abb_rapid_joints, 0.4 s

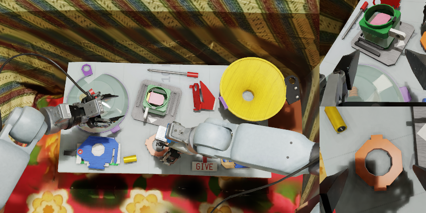R joints 2 52 -80 102 55 -35 -4, 347 3 38, 8 42 -90, 98 -19 0, 88. L joints 64 -43 -12 -97 -11 8 47, 438 144 121, 38 -72 -57, -92 -37 -14, 62. Camera 117 -5 1316, 27 2 -96, 7 -100 0
T_ROB_R: MoveAbsJ [1.5,51.9,-79.9,101.8,54.9,-35.0,-3.9], vmax, fine, tool0;
T_ROB_R: g_MoveTo 87.8;
T_ROB_L: MoveAbsJ [64.5,-43.3,-12.3,-96.7,-11.5,7.6,47.2], vmax, fine, tool0;
T_ROB_L: g_MoveTo 61.6;

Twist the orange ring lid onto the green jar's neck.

T_ROB_R: MoveAbsJ [4.5,54.8,-85.5,99.7,58.8,-31.3,-1.4], vmax, fine, tool0;
T_ROB_R: g_MoveTo 88.4;
T_ROB_L: g_MoveTo 62.4;
